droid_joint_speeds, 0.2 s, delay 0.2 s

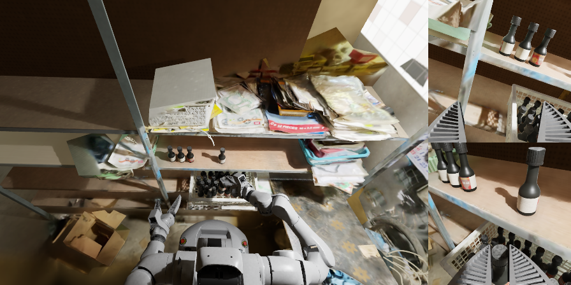R joints -65 -49 -9 -145 86 -64 -34, 487 -46 13, 65 49 -58, 59 -81 -3, 25. L joints 141 -17 -10 -167 -17 31 -11, 356 261 5, 93 0 -37, 12 -95 30, 118. Camera -80 31 1075, 62 -1 -79, 2 -100 3

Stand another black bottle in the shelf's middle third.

[0.39, -0.68, 0.30, 0.18, 0.80, 0.28, 0.11, 0.88, 0.00, 0.00, 0.00, 0.00, 0.00, 0.00, 0.00, 0.01]
